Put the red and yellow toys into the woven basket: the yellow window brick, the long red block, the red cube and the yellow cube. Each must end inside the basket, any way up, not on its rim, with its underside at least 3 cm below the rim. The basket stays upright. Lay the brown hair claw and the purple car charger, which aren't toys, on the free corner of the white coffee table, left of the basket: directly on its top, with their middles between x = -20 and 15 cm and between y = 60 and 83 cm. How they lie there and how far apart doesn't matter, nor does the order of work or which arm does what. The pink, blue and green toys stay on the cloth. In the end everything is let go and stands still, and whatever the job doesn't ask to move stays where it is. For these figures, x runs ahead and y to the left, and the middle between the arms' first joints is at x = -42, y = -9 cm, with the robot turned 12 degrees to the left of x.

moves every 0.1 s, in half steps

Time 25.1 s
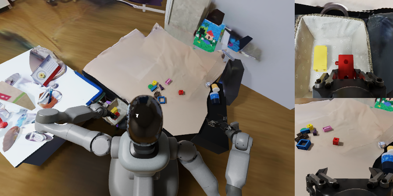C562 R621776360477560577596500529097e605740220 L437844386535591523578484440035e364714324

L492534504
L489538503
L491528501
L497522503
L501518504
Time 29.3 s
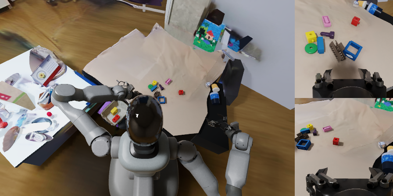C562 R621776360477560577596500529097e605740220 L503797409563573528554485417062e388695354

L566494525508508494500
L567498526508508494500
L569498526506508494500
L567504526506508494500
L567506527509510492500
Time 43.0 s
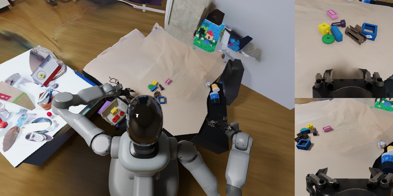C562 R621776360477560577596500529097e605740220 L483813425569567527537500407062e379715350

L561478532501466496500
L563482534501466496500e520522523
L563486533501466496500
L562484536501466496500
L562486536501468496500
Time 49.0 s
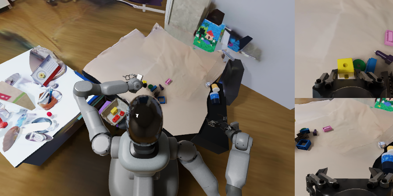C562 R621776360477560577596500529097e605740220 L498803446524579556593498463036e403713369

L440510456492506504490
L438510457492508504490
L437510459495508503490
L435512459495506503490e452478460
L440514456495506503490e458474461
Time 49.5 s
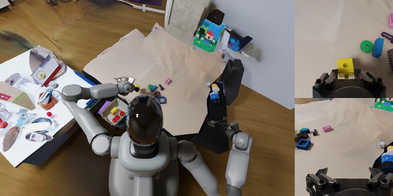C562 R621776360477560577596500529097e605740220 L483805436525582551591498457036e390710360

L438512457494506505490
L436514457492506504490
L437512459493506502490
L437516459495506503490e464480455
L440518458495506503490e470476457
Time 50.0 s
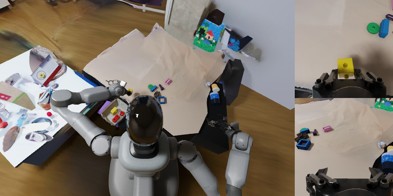C562 R621776360477560577596500529097e605740220 L467808427526585545588499452036e379707349

L440524458492506504490
L439528460492506504490
L442536463495506503490
L446540464495506503490e482490469
L450550465493504502490e493486483
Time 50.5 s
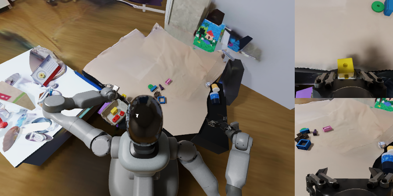C562 R621776360477560577596500529097e605740220 L454816418526588540585498447036e373706340

L453554470495504503490
L458562474495504503490
L465568478493504502490
L474572483493504502490e516500528
L476574488495504503490e524500537
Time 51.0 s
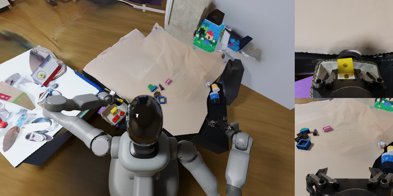C562 R621776360477560577596500529097e605740220 L446832413527590535583497444036e373707341

L484576491497504503490
L487572494
L493548496
L494538498
L498536499
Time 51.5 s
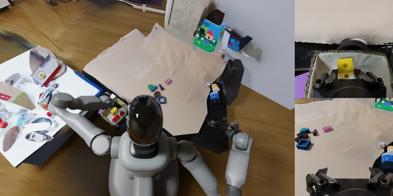C562 R621776360477560577596500529097e605740220 L444845412527590534582497443035e378711347

L499536497
L499528502
L499522502
L500518500
L500516500
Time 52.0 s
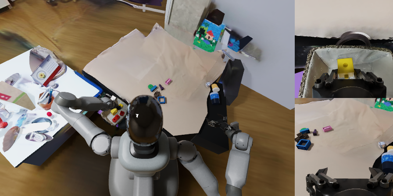C562 R621776360477560577596500529097e605740220 L444851412526590534582497443035e380714350

L500516500
L500516500
L502516501
L502510501
L502504501499500502514
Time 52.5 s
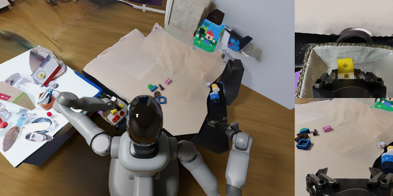C562 R621776360477560577596500529097e605740220 L444854412526590534582498443036e381715352

L500502500500500500513
L502500501500500500512
hold
hold
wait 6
L500482500
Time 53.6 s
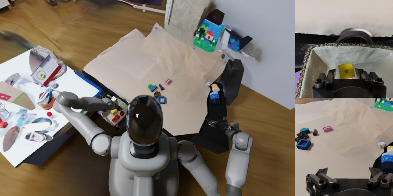C562 R621776360477560577596500529097e605740220 L444854412526590534582498443047e381715352

L501462498
L508432502
L513418500
L534400505
L551394506
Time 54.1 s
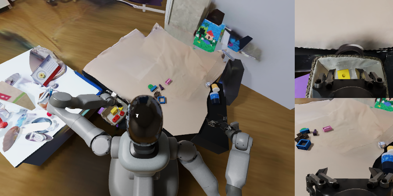C562 R621776360477560577596500529097e605740220 L448835413525591534582498443047e378706347

L570392512503498499500
L574398513503496499500
L584406512501498498500
L588410515503498499500e550436533
L589426518503498499500e563434541
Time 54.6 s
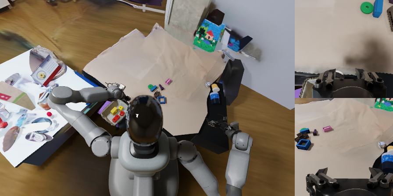C562 R621776360477560577596500529097e605740220 L467811416525590535585497447047e384695350

L583442516
L574462513502498501500
L570466516503496499500
L569478513e566468536
L569482515502498501500e573468536
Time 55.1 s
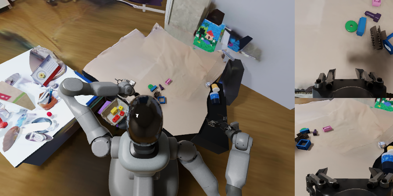C562 R621776360477560577596500529097e605740220 L486803419524590536586497449047e399687360

L569488515502496501500
L570494516
L571500514502498501500
L572500517
L573502515500496500500
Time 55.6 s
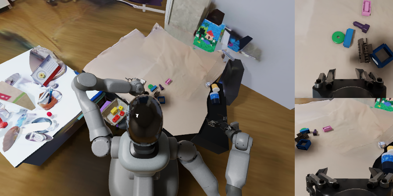C562 R621776360477560577596500529097e605740220 L504802421523590537587498451047e416685368

L572502517
L568506517
L560508517503498499500
L542508513e521538521
L534510511e507546519
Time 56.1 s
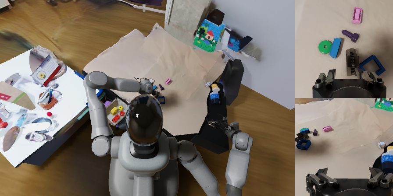C562 R621776360477560577596500529097e605740220 L518804424522590538588498453047e428690374

L528512511
L524510512
L520508509
L514508509500498500500e499536510
L512508508e493540510
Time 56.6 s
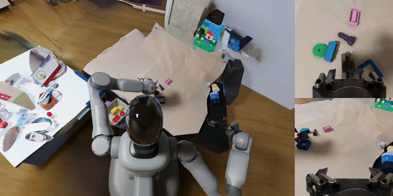C562 R621776360477560577596500529097e605740220 L523807426522590538588498453047e430697377

L511506506
L510506507
L510508507
L507508504e496526505
L501502504e491522503
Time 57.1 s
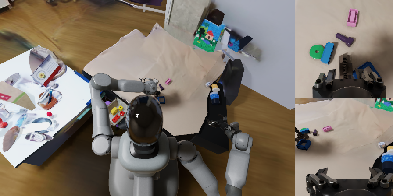C562 R621776360477560577596500529097e605740220 L526809427522590538589498453047e431702378

hold
L499498504
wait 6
L506520508
L510538514
L508532507
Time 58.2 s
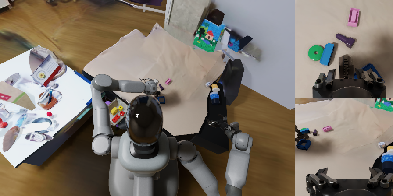C562 R621776360477560577596500529097e605740220 L526813429522590538589498454047e431706379

L506526508
L509526511e506532506
L508532509e506534506
L507524504
L508516507
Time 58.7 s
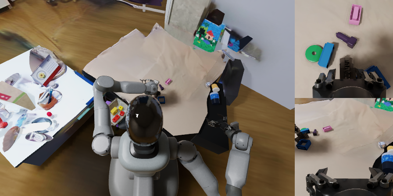C562 R621776360477560577596500529097e605740220 L527818431522590538589498454047e433711380

L508516502
L504512501
L504512501
L505512504
L506516502e502520501
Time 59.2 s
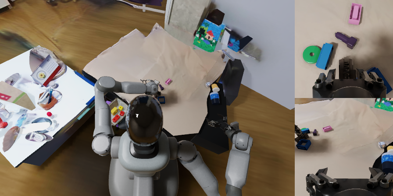C562 R621776360477560577596500529097e605740220 L528821433522590538589498454047e435713381

L504510501500500500460e499518502
L503504497500500500460
L499498502500500500463
L500500500501500498466
L500500500501500498466
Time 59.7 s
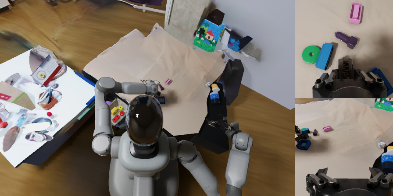C562 R621776360477560577596500529097e605740220 L528822433522590539589498454036e434715381

L503500499500500500466
L503500497
L503500497
hold
hold
L500480500
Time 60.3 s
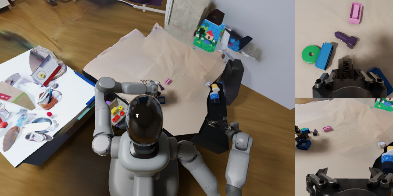C562 R621776360477560577596500529097e605740220 L528822433522590538589498454036e433714380

L498460499
L480434502
L459424504
L427422504500496500490
L410428501
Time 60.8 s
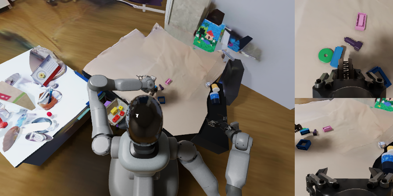C562 R621776360477560577596500529097e605740220 L518806433521590538589498455036e424705377

L410452501
L425474499500498500490e443462469
L430492497e454464473
L424494501500496500490
L420498500
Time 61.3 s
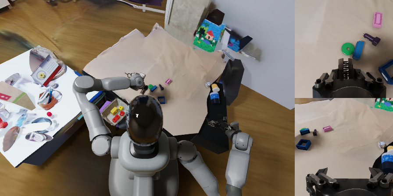C562 R621776360477560577596500529097e605740220 L499800434521590539590497457036e408698369

L425502499
L427504500500498500490e460474468
L425506499e464470468
L422506501501496503490
L420510500
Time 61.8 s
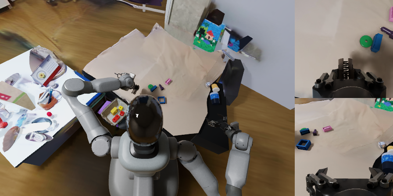C562 R621776360477560577596500529097e605740220 L481801434520589540591498459036e397694361

L425512497498496499490
L425510499e468482467
L425510499e477474467
L424510503501496503490
L420514500
